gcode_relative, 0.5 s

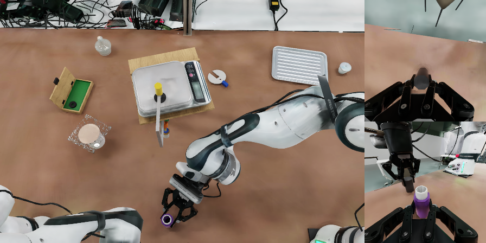R 67 60 46, -75 54 -39, 59 81 -1, 40. L -59 70 60, -1 -1 -100, -16 99 -1, 41. Camera 3 0 1023, 42 2 -91, 3 -100 -1

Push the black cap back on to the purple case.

T1 G91 G1 X0.0 Y0.0 Z0.0 A0.0 B0.0 C0.0 S0.0
T2 G91 G1 X40.2 Y-3.5 Z74.9 A-0.2 B0.0 C0.2 S0.0
